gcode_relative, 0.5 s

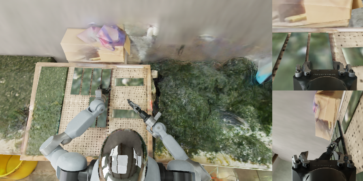R 508 30 238, 63 76 18, 30 -3 -95, 71. L 699 227 165, 92 -2 -38, -1 -100 2, 63. Camera -104 -26 1269, 57 0 -82, 4 -100 2

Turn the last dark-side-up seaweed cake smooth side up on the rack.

T1 G91 G1 X0.0 Y0.0 Z0.0 A0.0 B0.0 C0.0 S71.5
T2 G91 G1 X-39.3 Y2.0 Z50.0 A-0.2 B-0.2 C-0.1 S71.8
